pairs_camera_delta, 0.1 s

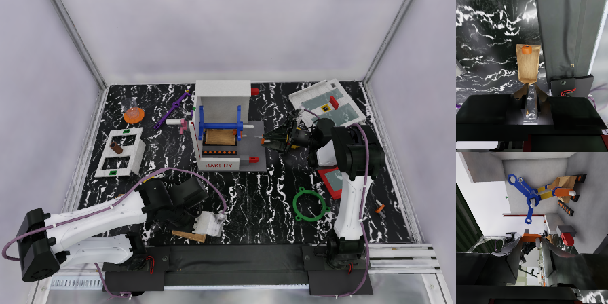R 132 -44 993, -96 -22 14, 0 53 85, 40. L -132 218 877, 27 50 82, -22 86 -45, 13. Camera 959, -1 -52 -86

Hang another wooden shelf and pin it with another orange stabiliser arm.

R: position x=+0 y=+0 z=+0 grip=-40 | L: position x=-6 y=+13 z=+0 rotation rx=-2.4 ry=+0.0 rz=+1.9 grip=-1
